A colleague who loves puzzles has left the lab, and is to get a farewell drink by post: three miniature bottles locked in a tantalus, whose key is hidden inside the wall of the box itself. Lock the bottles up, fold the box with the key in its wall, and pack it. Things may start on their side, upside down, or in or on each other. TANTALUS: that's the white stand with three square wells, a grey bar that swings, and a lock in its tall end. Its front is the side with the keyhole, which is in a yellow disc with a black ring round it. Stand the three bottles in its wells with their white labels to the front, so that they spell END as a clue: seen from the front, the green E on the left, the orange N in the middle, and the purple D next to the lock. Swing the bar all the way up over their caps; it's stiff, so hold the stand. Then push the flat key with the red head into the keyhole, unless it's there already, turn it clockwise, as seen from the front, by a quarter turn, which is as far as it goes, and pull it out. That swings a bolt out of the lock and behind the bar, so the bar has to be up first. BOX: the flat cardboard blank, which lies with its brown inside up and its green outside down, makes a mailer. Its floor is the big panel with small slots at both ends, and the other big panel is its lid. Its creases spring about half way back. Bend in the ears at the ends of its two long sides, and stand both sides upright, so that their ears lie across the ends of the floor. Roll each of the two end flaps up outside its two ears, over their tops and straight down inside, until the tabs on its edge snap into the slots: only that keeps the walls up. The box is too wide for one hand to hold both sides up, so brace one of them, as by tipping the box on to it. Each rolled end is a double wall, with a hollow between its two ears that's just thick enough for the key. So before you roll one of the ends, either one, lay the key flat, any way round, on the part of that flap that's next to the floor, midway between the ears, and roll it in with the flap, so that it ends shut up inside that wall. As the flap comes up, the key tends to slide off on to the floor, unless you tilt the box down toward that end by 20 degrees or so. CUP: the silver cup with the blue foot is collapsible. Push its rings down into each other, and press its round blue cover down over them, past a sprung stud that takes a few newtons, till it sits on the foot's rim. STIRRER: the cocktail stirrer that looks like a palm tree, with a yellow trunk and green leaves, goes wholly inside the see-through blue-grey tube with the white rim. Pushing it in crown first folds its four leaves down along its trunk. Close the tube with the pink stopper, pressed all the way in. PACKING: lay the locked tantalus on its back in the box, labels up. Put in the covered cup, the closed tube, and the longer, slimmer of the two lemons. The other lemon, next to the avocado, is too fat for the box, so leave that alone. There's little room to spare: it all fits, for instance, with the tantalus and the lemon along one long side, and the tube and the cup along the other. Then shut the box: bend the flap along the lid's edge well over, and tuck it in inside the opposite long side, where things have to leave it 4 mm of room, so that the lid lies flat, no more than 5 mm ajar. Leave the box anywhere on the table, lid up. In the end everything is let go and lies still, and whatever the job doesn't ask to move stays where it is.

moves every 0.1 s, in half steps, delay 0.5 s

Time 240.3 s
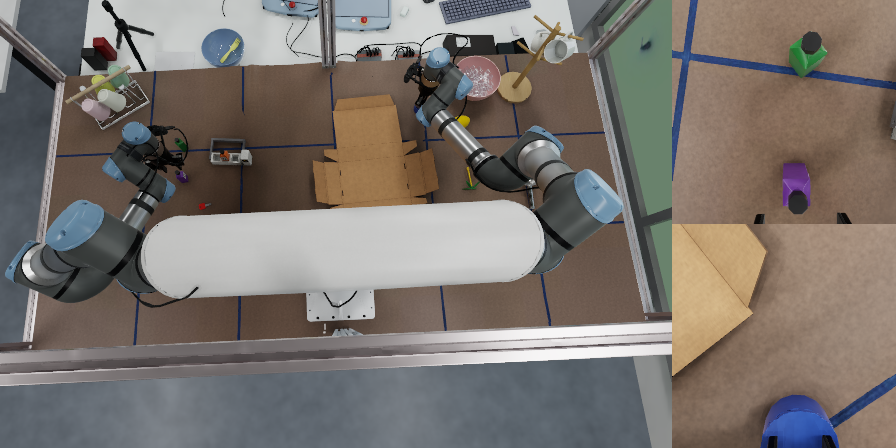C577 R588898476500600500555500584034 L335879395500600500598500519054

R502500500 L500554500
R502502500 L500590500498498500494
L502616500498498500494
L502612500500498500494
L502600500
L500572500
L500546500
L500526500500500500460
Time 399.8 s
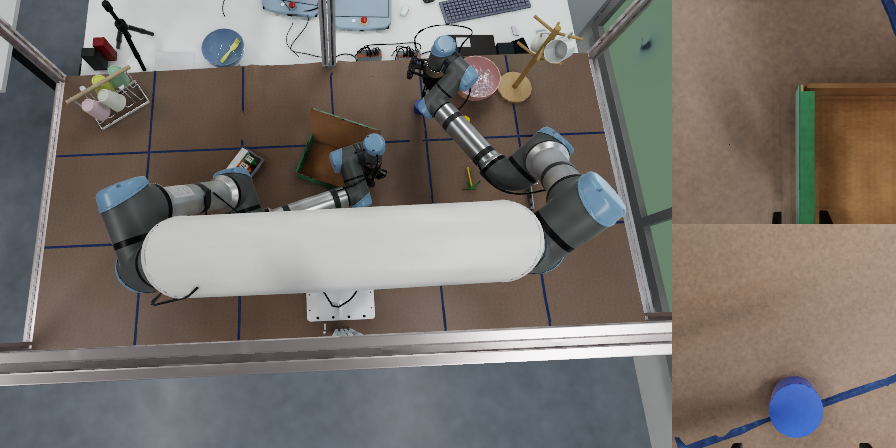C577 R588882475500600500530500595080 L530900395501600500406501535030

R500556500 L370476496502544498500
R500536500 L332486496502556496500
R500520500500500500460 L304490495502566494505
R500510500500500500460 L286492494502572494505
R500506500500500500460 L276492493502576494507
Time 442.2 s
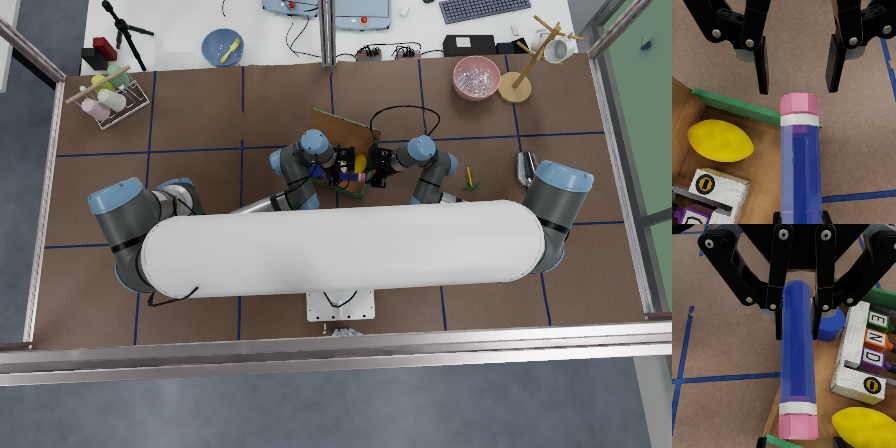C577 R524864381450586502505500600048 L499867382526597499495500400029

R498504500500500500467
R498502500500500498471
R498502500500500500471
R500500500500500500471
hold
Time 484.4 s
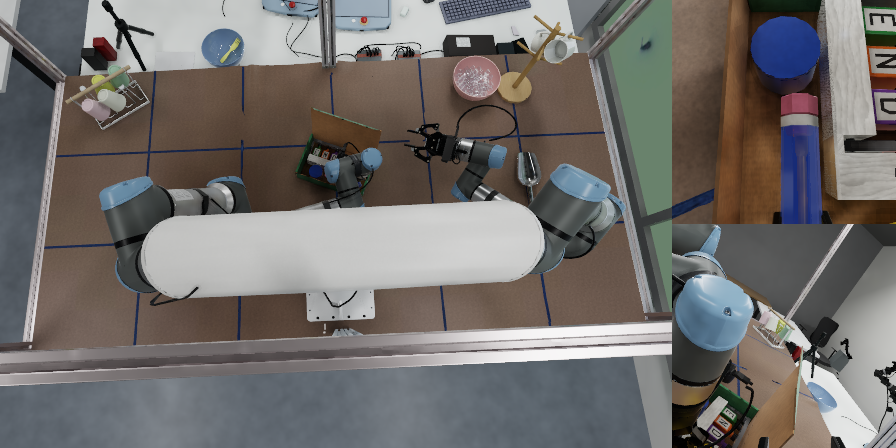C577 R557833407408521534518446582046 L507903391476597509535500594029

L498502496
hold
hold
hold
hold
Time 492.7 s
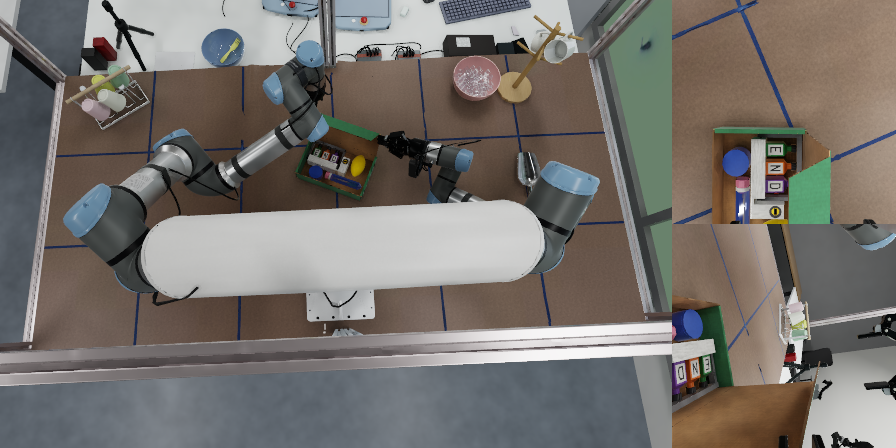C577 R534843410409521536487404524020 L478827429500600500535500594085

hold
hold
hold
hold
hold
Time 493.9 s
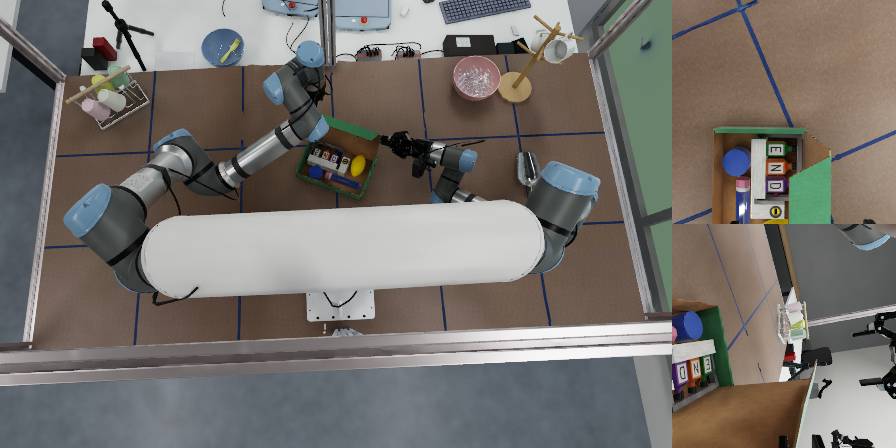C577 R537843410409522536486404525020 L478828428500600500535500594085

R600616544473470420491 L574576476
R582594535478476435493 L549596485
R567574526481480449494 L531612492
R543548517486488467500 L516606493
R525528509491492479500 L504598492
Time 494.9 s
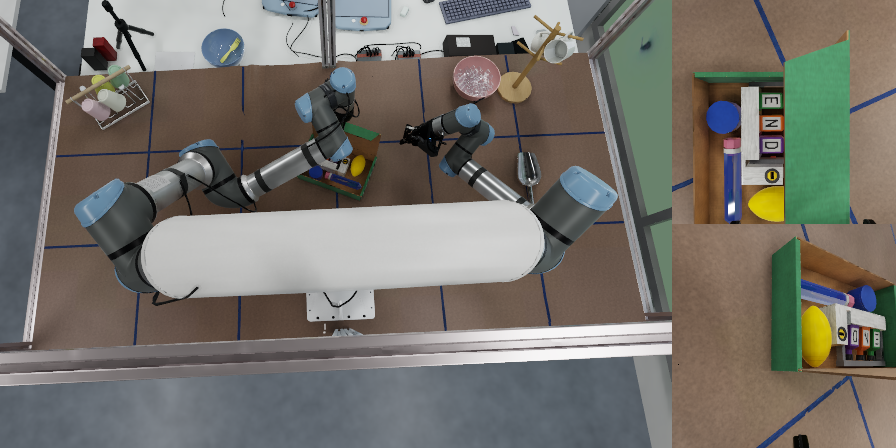C577 R559871420440580506425441530000 L502849420500600500536500593085

L451548377518500493500
L451564377521500491500
L453574381523500491500
L460580396519500491500
L465580410516500493500
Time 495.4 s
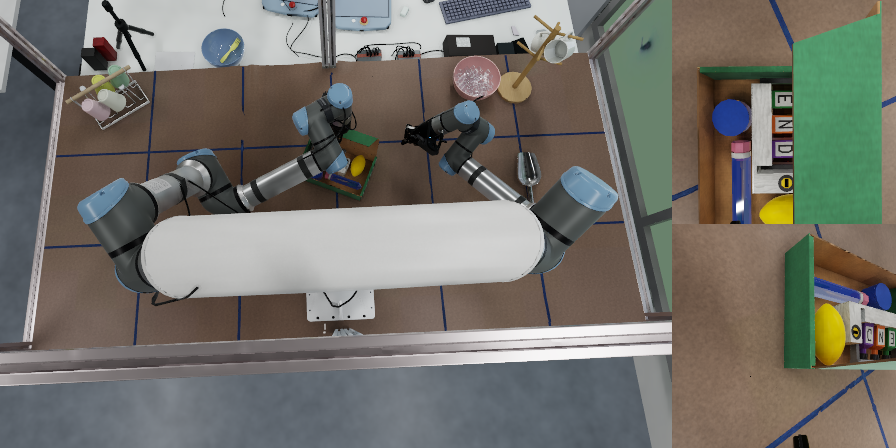C577 R561873420443582504422445530000 L499857413501600502537498593085

L472572428512500495500
L479566443508500496500
R472516502 L486546461506500496500
R444534507 L493528476
R401560514 L497514486
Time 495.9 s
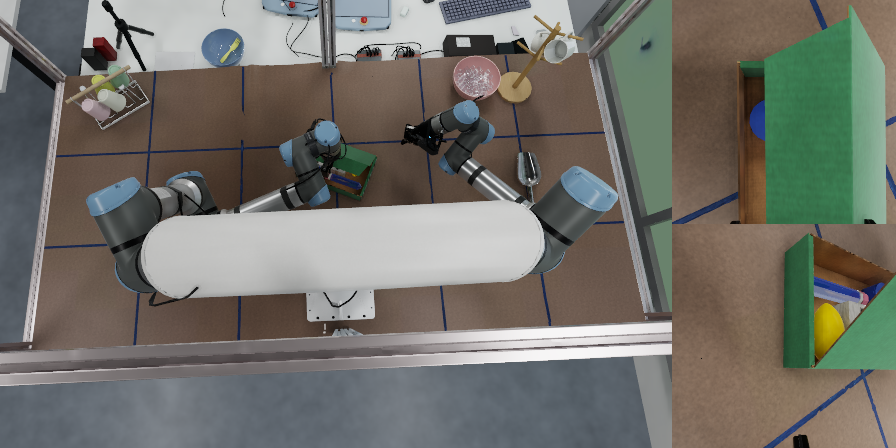C577 R561873421443582504422445530000 L492867395504599512536488592085

R367580518 L500506494
R357600518
R355612516
R367618512
R381622509
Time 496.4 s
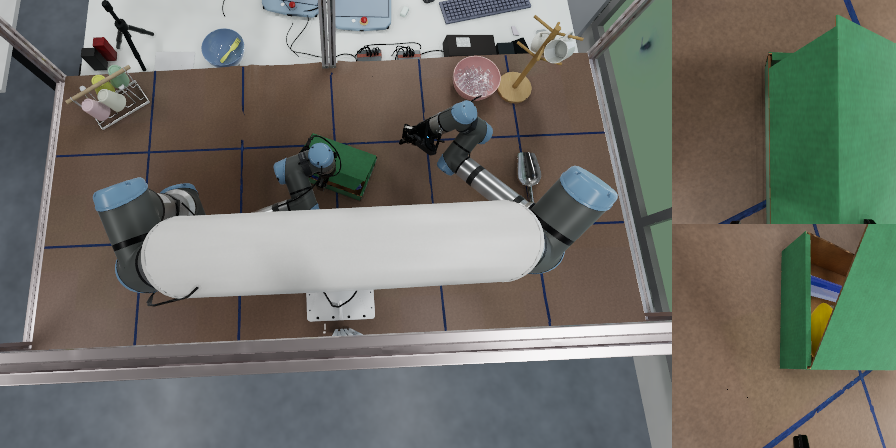C577 R558874421443582504423444530000 L488876387506599516536483592085

R406602503
R428582498
R451554489
R467534482
R481520483
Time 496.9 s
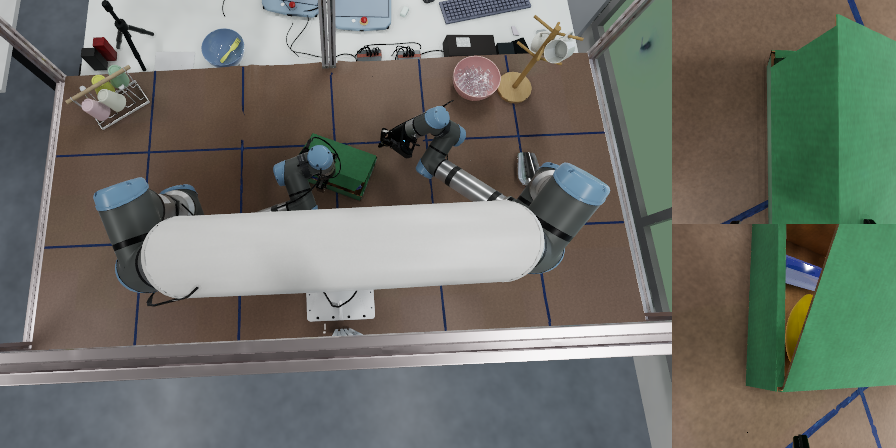C577 R538888424443582504423444530000 L488877386506598516536482592085

R491512485
R494506492
R498504494
R500502496
R500504496
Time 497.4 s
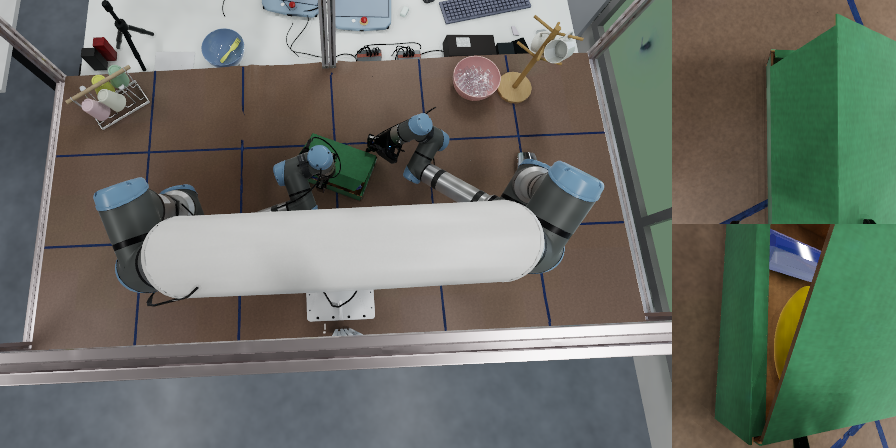C577 R527899423443582504423444530000 L488877386507598517536482592085

R502504498
R502504498
hold
hold
hold
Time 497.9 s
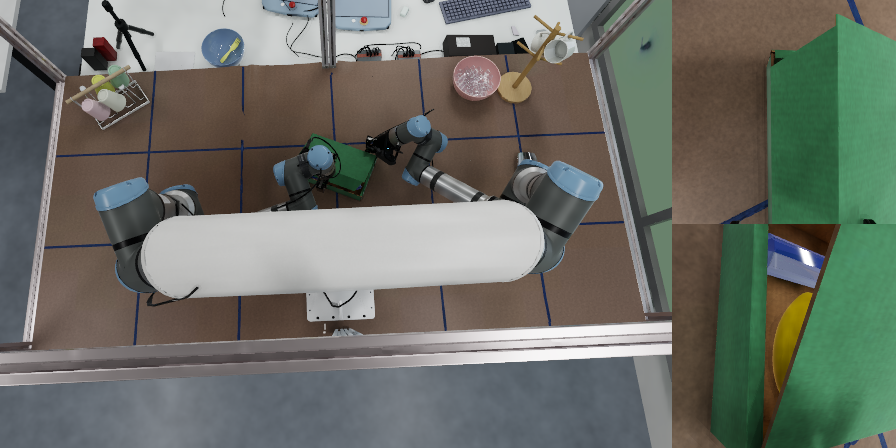C577 R526900422443582504423444530000 L488877386506598516536482592085

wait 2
L502494506500500500484
L503488512500498500484
L507482518500498500469
L509480523498498500469
L507486520502498500469
L507494516506498498475
L503510510520498493481
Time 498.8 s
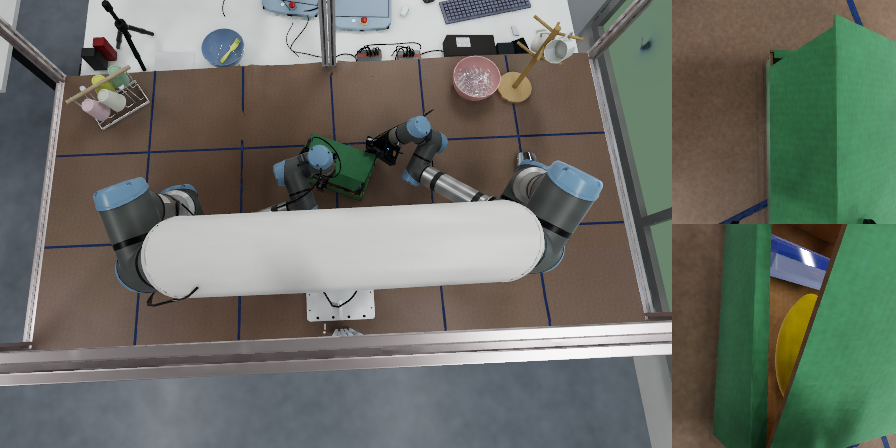C577 R526900422443582504422445530000 L488877387507598517536482592085

L502522504535500488487
L500534496547500483490
L498536494555500479494
L498538494560500475493
L496536494562500476494
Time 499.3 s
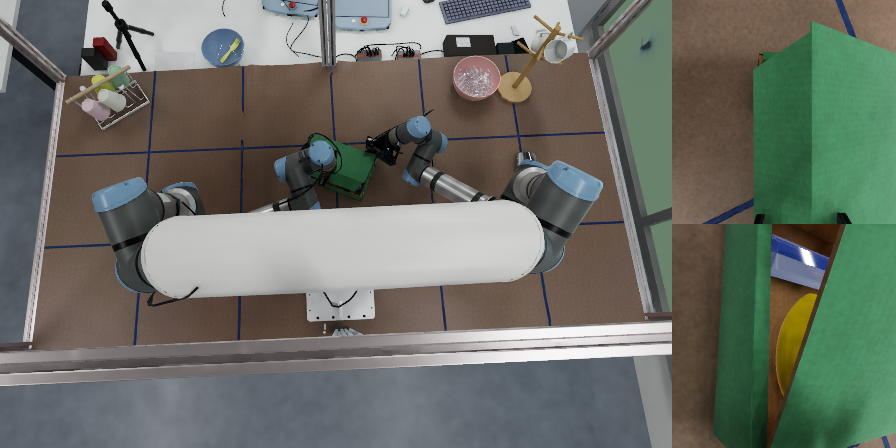C577 R526901422443582504422445530000 L490874390507598517535481592051

L496532494555500477494
L496528494549500479495
L496522494535500486500
L496514494523500489500
L496508496512500495500
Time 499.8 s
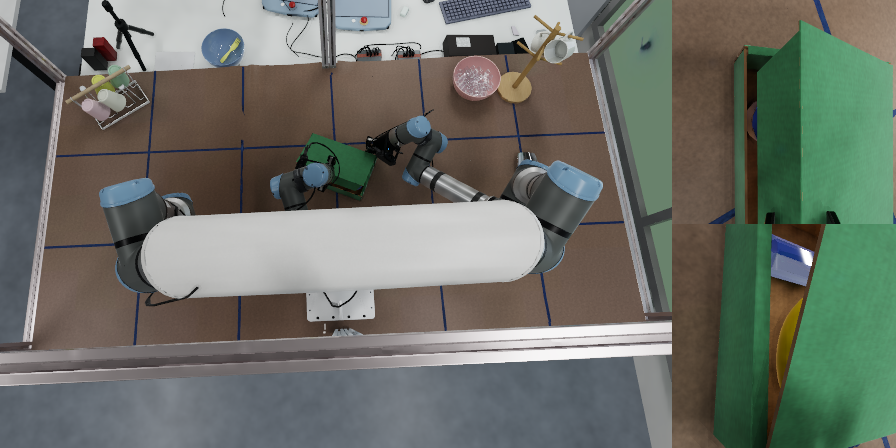C577 R526901422443582504422445530000 L490879390515590540533457584039

L498506496506500498500
L498506496
L498504498
L498504498
hold
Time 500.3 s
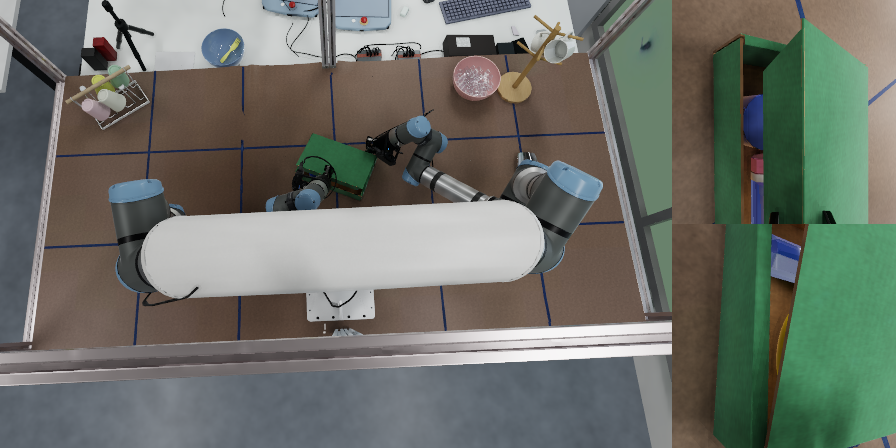C577 R526901422443582504422445530000 L490882390523577559528436572034

hold
hold
hold
hold
L500506498502500498500
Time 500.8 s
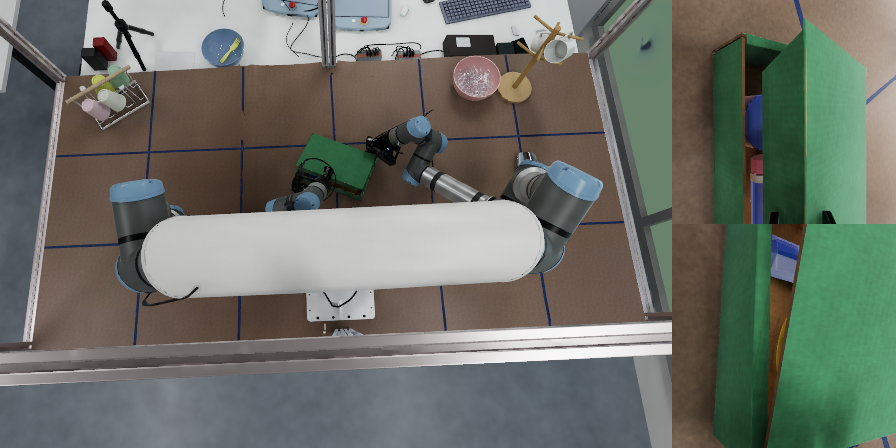C577 R526901422443582504422445530000 L490883390523576561527435571034

L498512498506500496500
L498516496508500496500
L498520496510500495500
L498522494510498495500
L498522494512498495500
L500516496508500496500
L500510496506500498500
L500504496488500505500
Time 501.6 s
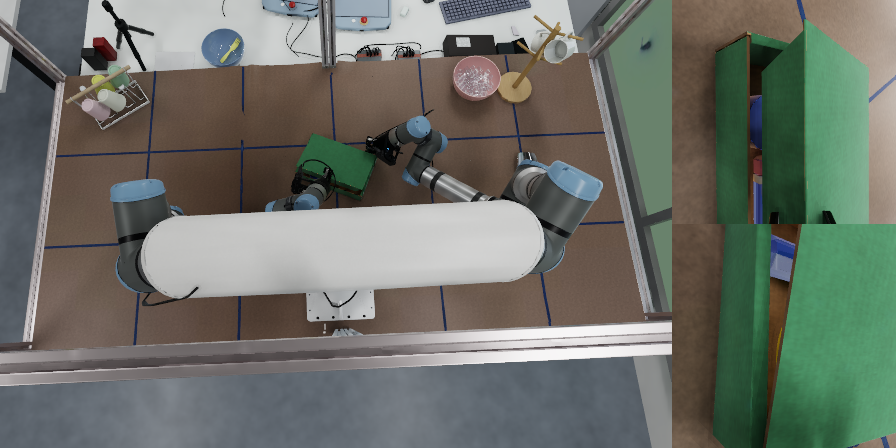C577 R526900422443582504422445530000 L489884389524575562527433570034

L498500494469500512500
L496496492445500521500
L498488492428498526500
L499486490430498524506
L497486490439498522506
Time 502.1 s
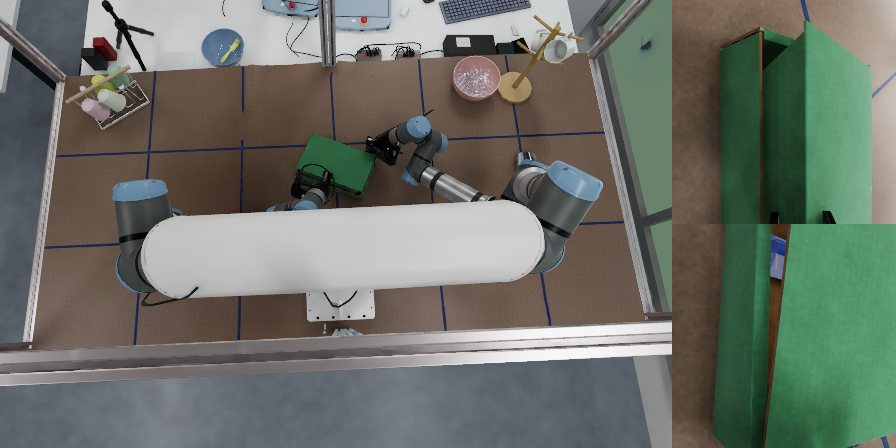C577 R526900422443582504422445530000 L489887388525571566525430567034

L497492486449498517512
L495500486457500516512
L495510486465500512513
L495518486471500510511
L497522490480500507508
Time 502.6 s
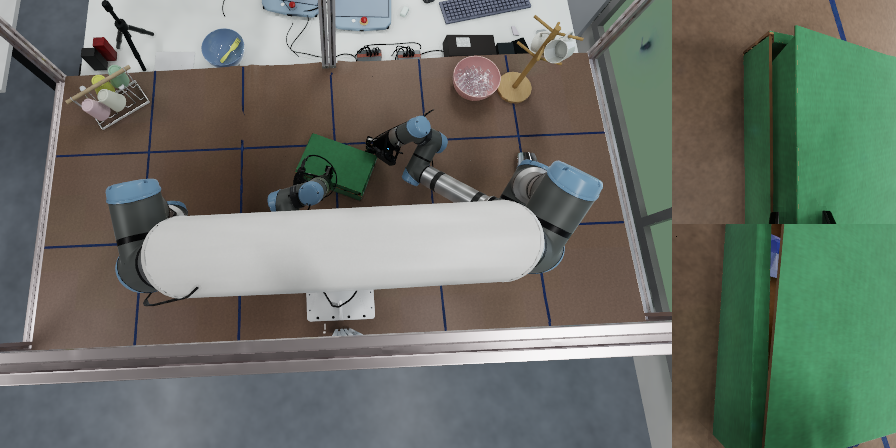C577 R526900422443582504422445530000 L489888387516588544532453582034

L498526492488500505506
L500524496494500502500
L502522498
L502516500
L504514500
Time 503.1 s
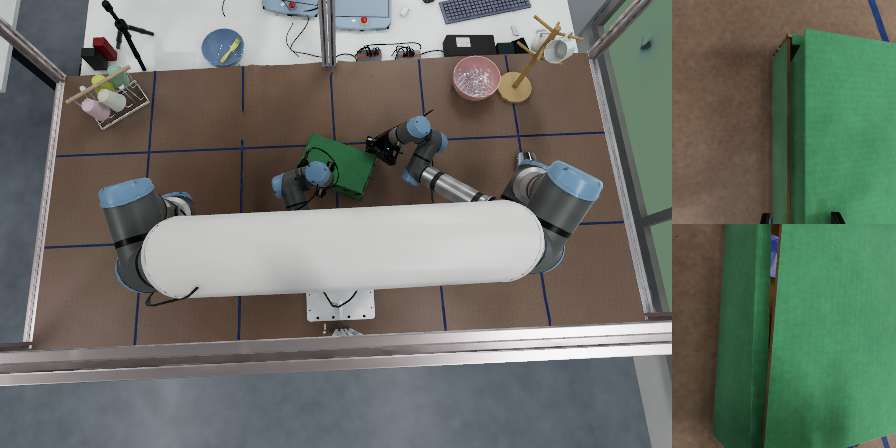C577 R526900422443582504422445530000 L487889384509597523535475590047

L504510498
L502506498
L502504500
hold
hold
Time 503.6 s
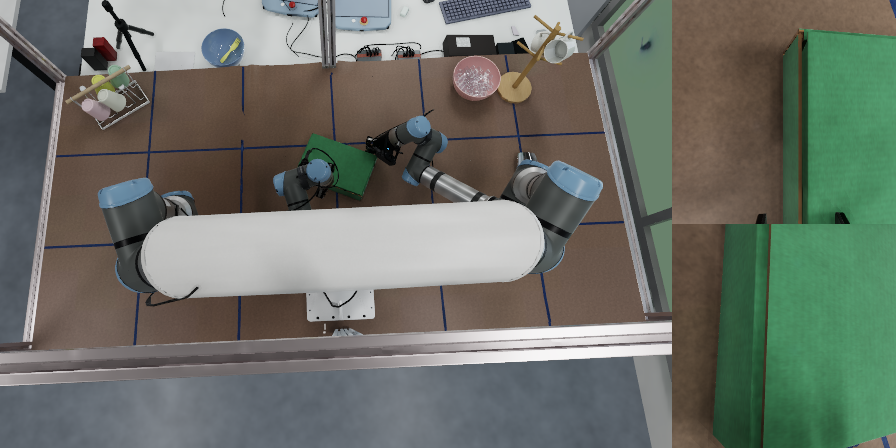C577 R526900422443582504422445530000 L487892384507598519535479591052

hold
hold
R505498512 L496470492
R511498523 L495440488
R519488525 L491400479
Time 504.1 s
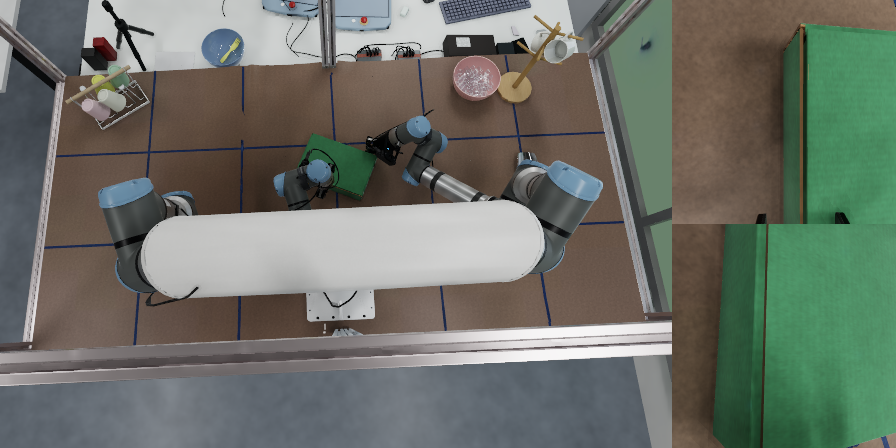C577 R526900422443582504422445530000 L487893384508598520535479591052

R525480525 L490366473
R543454521 L489370477
R559430515 L489384479
R571412512 L493416486
R578404509 L496444492
R568414506 L500466496
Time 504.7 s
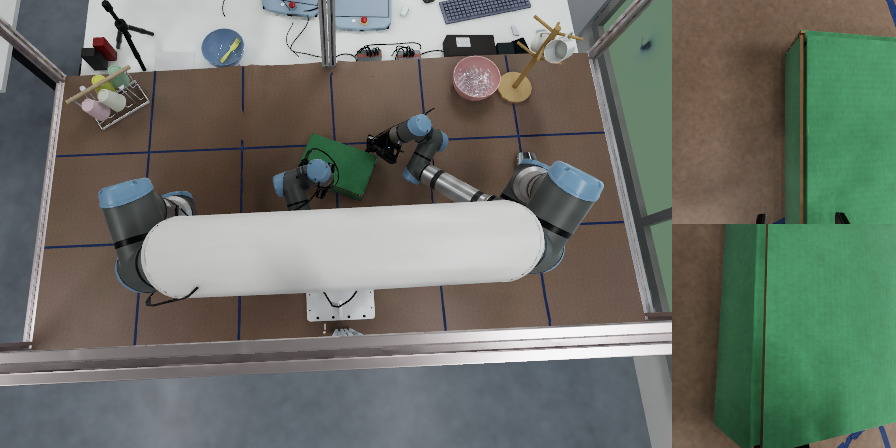C577 R527900424443582504422445530000 L487888382508598519535479591052

R558428503 L500480500
R540452502 L502486502
R526472502 L502490502
R514486501 L502494502
R508494500
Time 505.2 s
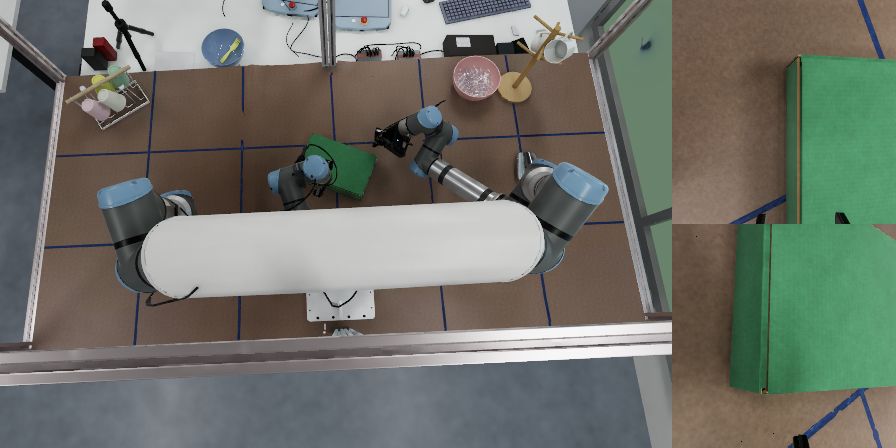C577 R535890426443582504423444530000 L486874379507598519535479591052

R506498500
R504500500
hold
hold
hold
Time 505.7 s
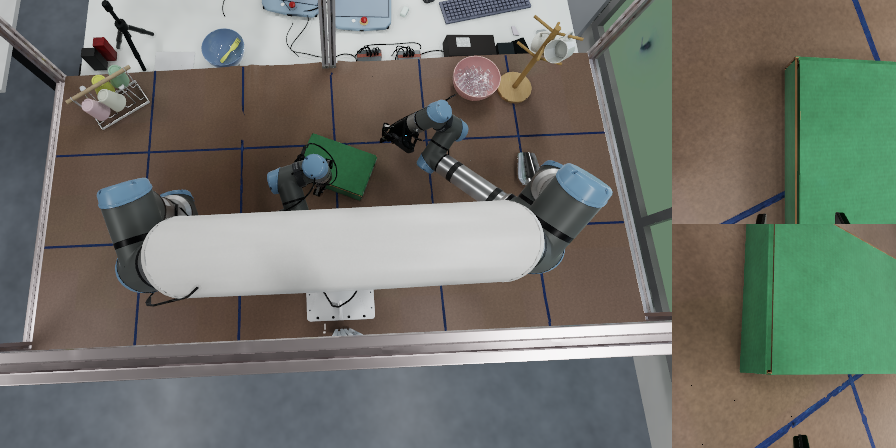C577 R541882427443582504423444530000 L486871379508598520535479591052

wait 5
R500500500500500500540
R500500500500500500540
R500500500500500500540
R500500500500500500540
R500500500500500500529
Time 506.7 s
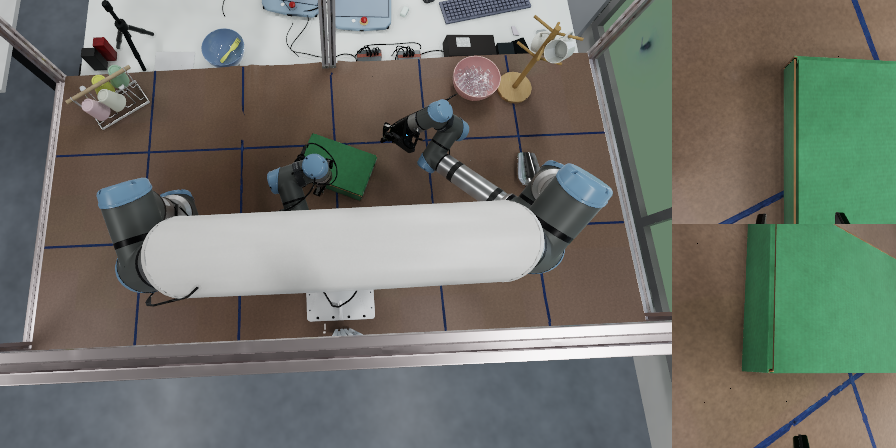C577 R541882427443582504422445530000 L486871379508598520535479591052

R500500500500500500514
R500500500500500500505
hold
hold
hold
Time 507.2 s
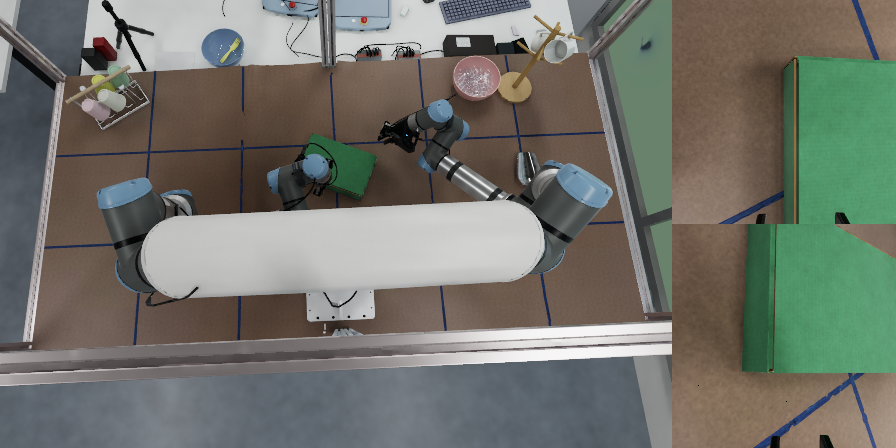C577 R541882427443582504422445530035 L486871379508598520535479591052

hold
hold
hold
hold
hold
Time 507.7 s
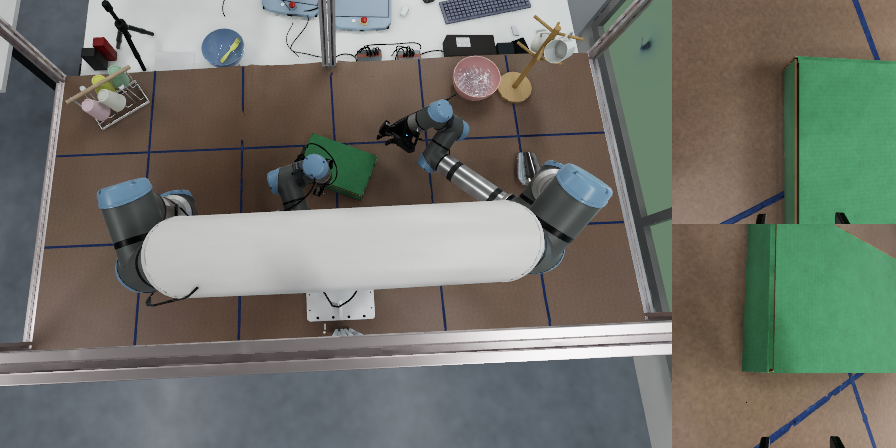C577 R541882427443582504422445530045 L486872379508598520535479591052

hold
hold
hold
hold
hold
